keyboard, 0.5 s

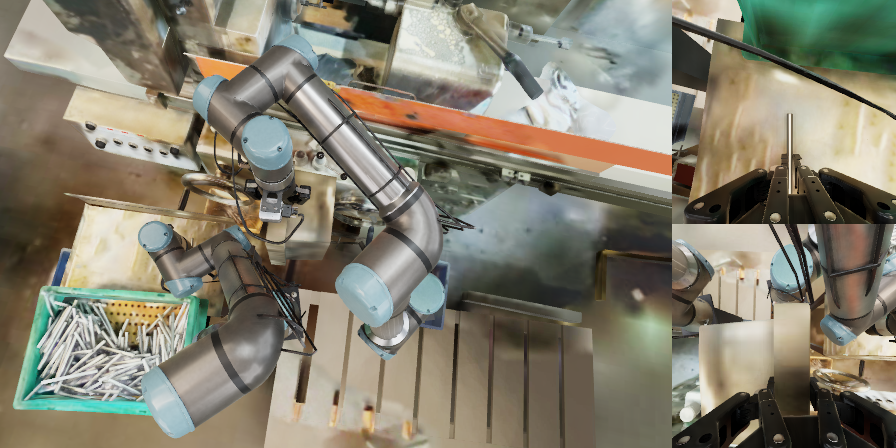R -66 887 281, 0 100 -1, -100 0 10, 43. L -368 1274 213, 0 100 0, -100 0 -5, 9. Camera 1288, 7 97 25, 100 -7 0

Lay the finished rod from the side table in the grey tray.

R> x41 L> r24 x9
